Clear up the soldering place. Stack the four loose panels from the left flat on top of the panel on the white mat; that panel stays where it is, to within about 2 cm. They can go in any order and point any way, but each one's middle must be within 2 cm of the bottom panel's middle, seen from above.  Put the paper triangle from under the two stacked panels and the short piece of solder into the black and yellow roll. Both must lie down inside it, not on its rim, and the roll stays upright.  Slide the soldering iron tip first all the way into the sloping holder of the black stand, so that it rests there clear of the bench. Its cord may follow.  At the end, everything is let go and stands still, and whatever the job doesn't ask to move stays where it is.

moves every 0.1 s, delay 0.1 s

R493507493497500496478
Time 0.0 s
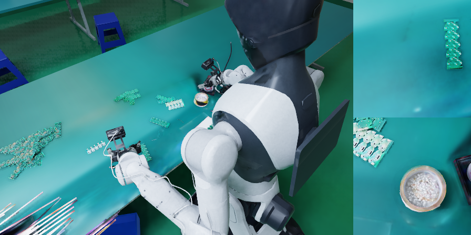C549 R542702494440559554567500575117e632697413 L444698378466559573591500542121e530685291

R486514485493500492478
R479516479491499490460
R478516479490499489471
R477517479490499489460
R476516480491499490471
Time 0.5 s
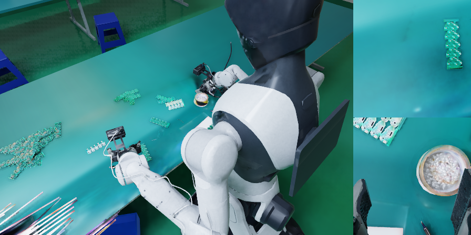C549 R534712484453578542566499575059e625694424 L444698378466559573591500542121e530685291

R477517479491499490460e482492532
R478518479490499489470e508468582
R481519483492499487476
R487520491495498485490
R483519487493498487500
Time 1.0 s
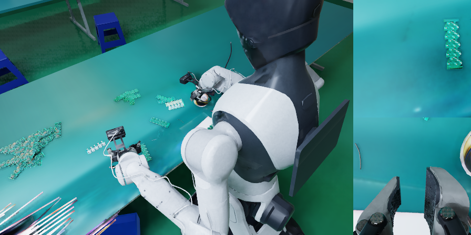C549 R524721473468591527566501575018e618684445 L444698378466559573591500542121e530685291

R482519485492499488500
R482518486493499488500
R481518484492499489500
R488510492496500494500
R490509493497500495500
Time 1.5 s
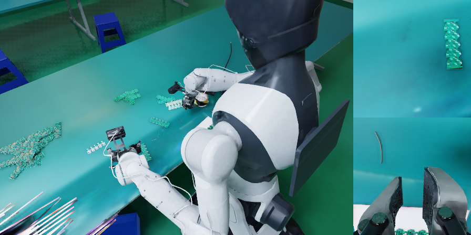C549 R516731465484598513565500576018e603673457 L444698378466559573591500542121e530685291

R490512490495500493500e476487502
R489512488494500493500e474486502
R492507496498500496500
R493506497498500497500
R494506494497500497500
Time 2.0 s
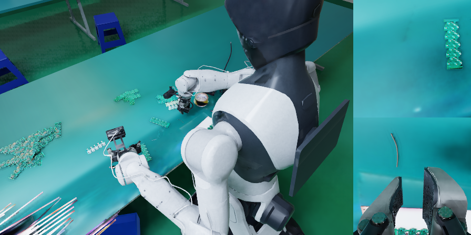C549 R512736461493600506565500576018e594669457 L444698378466559573591500542121e530685291

R495505494497500497500e487488503
R496504495498500497500e488486505
R496503501500500497500
R495503498499500498500
R496504496498500498500
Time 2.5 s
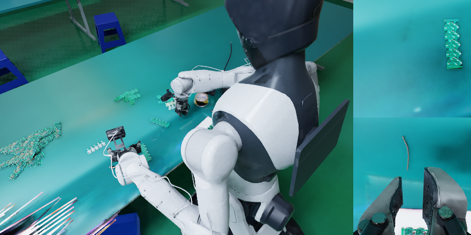C549 R509738459498600502565500576018e588665457 L444698378466559573591500542121e530685291

R497503497e491489502
R499502498e494489504
R500499504
R501500503
hold
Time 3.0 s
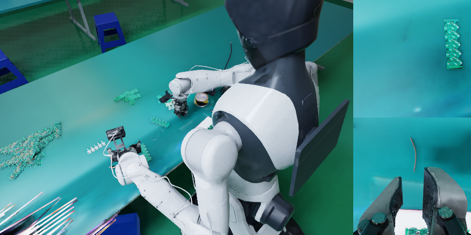C549 R509739458499600501565500576018e586663457 L444698378466559573591500542121e530685291

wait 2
R500507501500498499500
R499513501500497499500
R499514499500497500500
R500512497499497500500
R500510498e496495501
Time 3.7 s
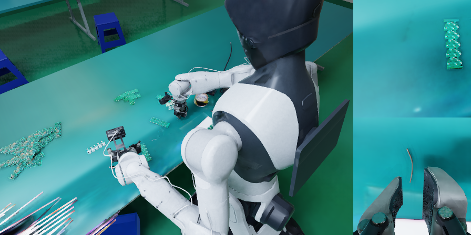C549 R509744458499600500562500579018e585664456 L444698378466559573591500542121e530685291

R499508498500498500500e495493502
R499506502502497500500
R499505500
R499506499
R500506498
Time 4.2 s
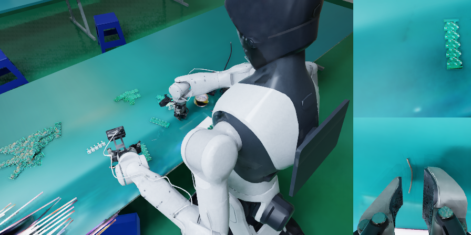C549 R508747459499600501560499580018e584663456 L444698378466559573591500542121e530685291

R500504497
R500502497e497497501
R500501497e497496501
hold
hold
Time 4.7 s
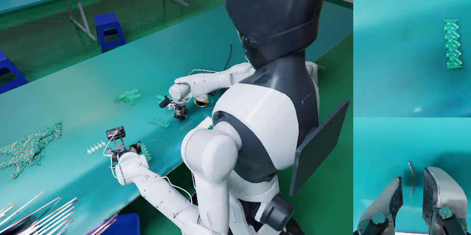C549 R508748458499600501560500580018e584662456 L444698378466559573591500542121e530685291

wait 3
R500502500
R500503500
R500502500500500500483
R500502498499499500483
R499501498499499500493
hold
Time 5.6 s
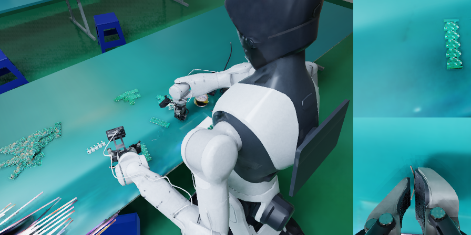C549 R508748459499600501559500580003e584662456 L444698378466559573591500542121e530685291

hold
hold
R500486499
R500471500
R499476503
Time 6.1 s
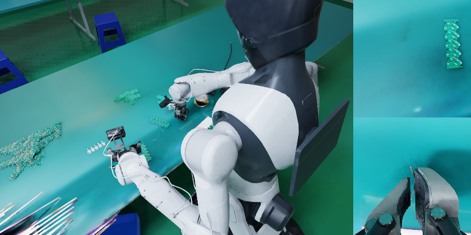C549 R509744457500600500559500581003e584661457 L444698378466559573591500542121e530685291

R499490504
hold
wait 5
R509494510500496500498
R518488520500491500498
R520487525501491500498
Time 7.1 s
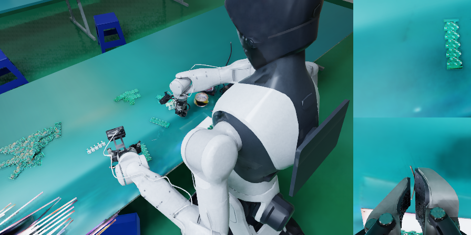C549 R513738463499600500553500585003e589657462 L444698378466559573591500542121e530685291

R520488524501491500498
R521488525500490500498e519481516
R522488528501491500498e519479516
R523488531502490500498
R523490528501488500498
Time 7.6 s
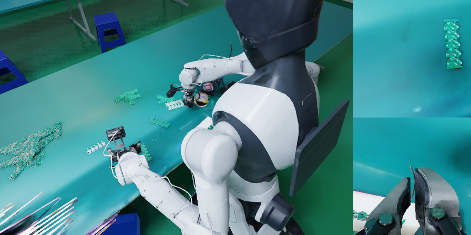C549 R524733475499600500536500593003e599650469 L444698378466559573591500542121e530685291

R524492527500488500498
R523495527500488500498
R524497529501487500498e518485508
R525500529501487500498e517485507
R525500530501488500498
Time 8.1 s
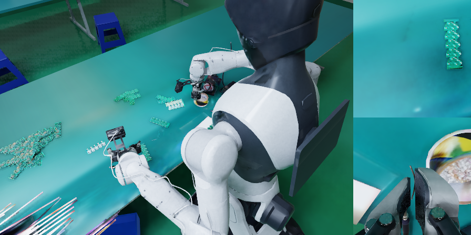C549 R535731487499600500514500599003e608645472 L444698378466559573591500542121e530685291

R524502529500489500498
R519509523500492500498
R515515518501495500498
R508522508
R504525502
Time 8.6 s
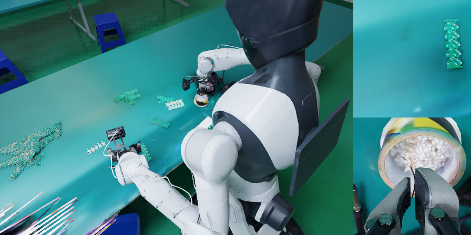C549 R543736498499600501502499600003e613644473 L444698378466559573591500542121e530685291

R501516498499499499514
R500507498499499500509
R499502499500500500506
R499501499
hold
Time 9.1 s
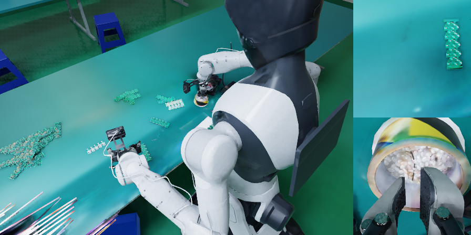C549 R544740497500600500501500600012e612645473 L444698378466559573591500542121e530685291

hold
R500489499
R500477499
R498462501501500501528
R498454502501500501528
R498470502500500501519
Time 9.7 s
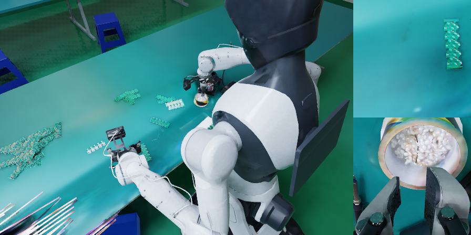C549 R544726497500600500501500600038e614642474 L444698378466559573591500542121e530685291

R498489503e501490502
Re499494501
R500498502
R499498501
hold
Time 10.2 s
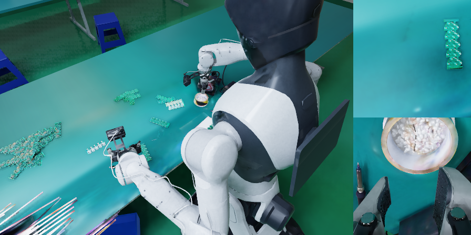C549 R544725497500600500501500600040e615639474 L444698378466559573591500542121e528685291

hold
L504510507494500497481
L508520513487500494481
L511523520485501492465
L511523522484500492475
L511525523483500492462e453500511
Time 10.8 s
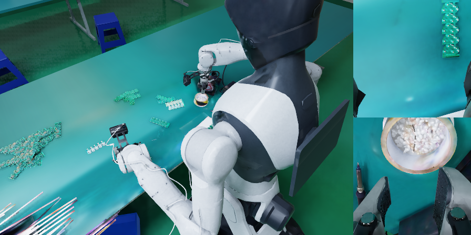C549 R544725497500600500501500600040e615639474 L448708383472577557590500544082e518686295

L511525524484501491475e449496511
L510527520483502492482
L510527520483501492494
L511527521483500492500e426468509
L507528516482501493500e426462515
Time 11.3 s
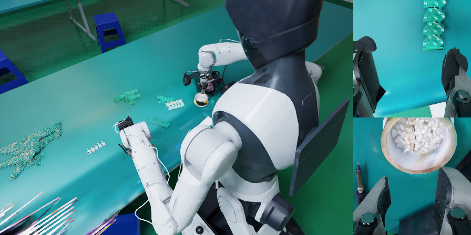C549 R544725497500600500501500600040e615638474 L456724394488595529589497545054e492681304

L501517508489502497500
L500513508491501498500
L504516510491500496500e473483523
L504516510490500496500
L499510506493500498500
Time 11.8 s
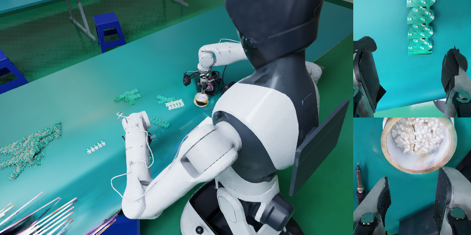C549 R544725497500600500501500600040e615638474 L457732398495599512589499545054e474671312

L501508506495500498500
L502508505495500498500e489490515
L502507505495500498500
L499505504496500499500
L501505504497500499500
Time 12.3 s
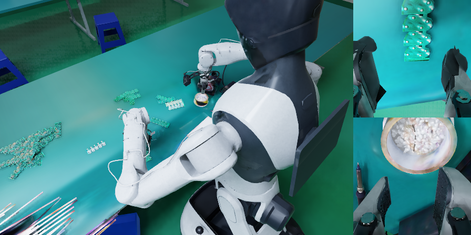C549 R544725497500600500501500600040e615638474 L458736400498600505589499545054e469668320

L502505503497500499500
L502505503497500499500e490489509
L501504503497500499500e490488510
L497502501
L498501501
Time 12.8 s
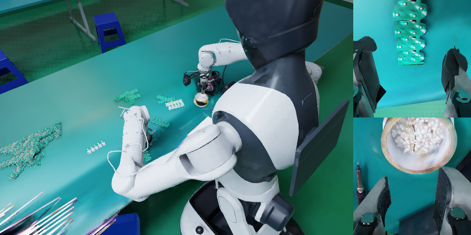C549 R544725497500600500501500600040e615638474 L459738401500600500589500545054e467665324

hold
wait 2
L501514501
L502525501
L504527497
L503517497e497496503
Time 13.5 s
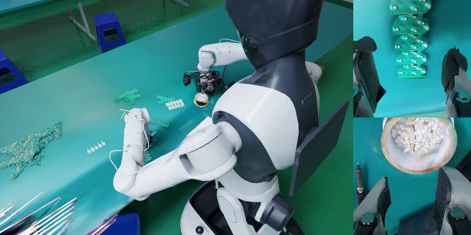C549 R544725497500600500501500600040e615638474 L459745402500600501589500545054e468666325

L501510498e493491503
L496505499
L498504499
L500502499500499500466
L500501500500500499466e497496501
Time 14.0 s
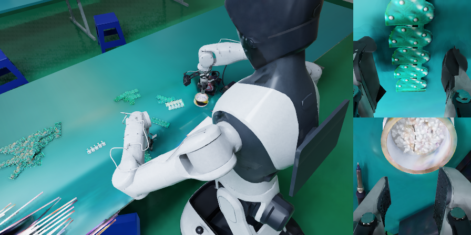C549 R544725497500600500501500600040e615638474 L460748402500600501589499545037e467665326

L500501500500500499478e497496501
L499501499499500500490
L499501499500500501490
L500500499500500500490
L501485499
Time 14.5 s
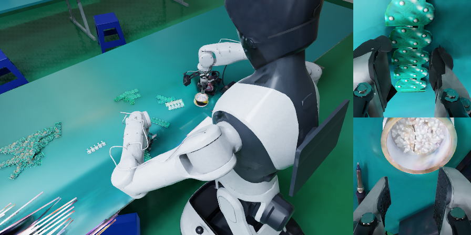C549 R544725497500600500501500600040e615638474 L460748402500600501589500545031e466664326

L501470499
L498476503
L498490504
hold
hold
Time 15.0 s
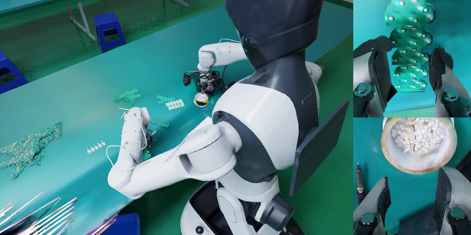C549 R544725497500600500501500600040e615638474 L460741401500600500590500544031e465662326

L513498506500505500490
L527497512500511500490
L531496514500512500490
L531496514500511500490e496493515
L532497515501511500490e495491518
L533496516501512501490
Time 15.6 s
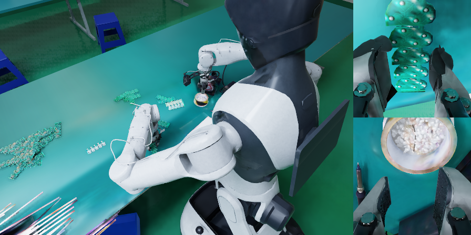C549 R544725497500600500501500600040e615638474 L474740407501600500596499528031e465661331

L534496515500512500490
L535497515500513500490
L534497515500513500490e500493524
L534498515500513500490e500490527
L531497516501513501490
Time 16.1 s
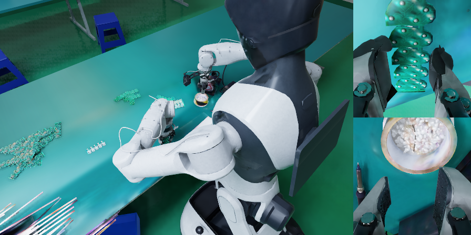C549 R544725497500600500501500600040e615638474 L491739414501600500600499507031e466660342

L533498515501513500490
L534499515500513500490
L534499515500514501490e507490531
L533499515500514501490e507486532
L529499515500515501490
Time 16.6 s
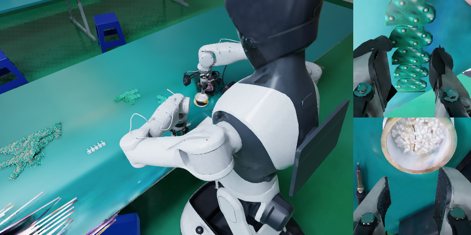C549 R544725497500600500501500600040e615638474 L510739422501600500598499481031e471658356

L531500515500515500490
L533501514500515500490
L533501514500516501490e516489531
L533502515500516501490e517486532
L530502516501515501490
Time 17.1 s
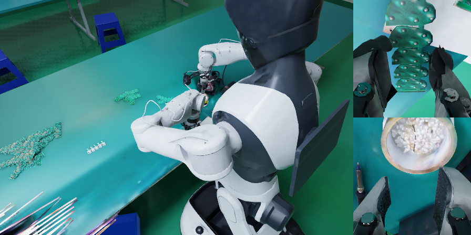C549 R544725497500600500501500600040e615638474 L528740429501600499589499455031e480655370

L531503515501514501490
L532503515500514501490
L533502515500513500490e526491525
L530509514500512500490e527493522
L526516514501512501490
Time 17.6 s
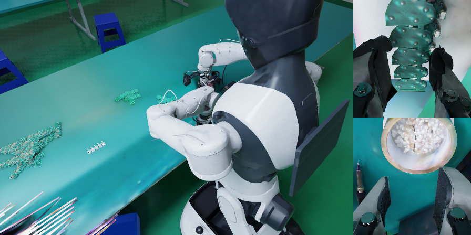C549 R544725497500600500501500600040e615638474 L543742435501600499577499437031e490654380

L519515509500508501490
L510510503500503501490
L502506501
L500503499500500500523
L500501500500500500523
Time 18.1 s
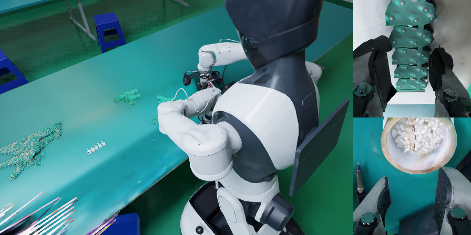C549 R544725497500600500501500600040e615638474 L548746437500600500573500432043e498655384

L500501500500500500517
hold
hold
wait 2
L500480500
L500460500
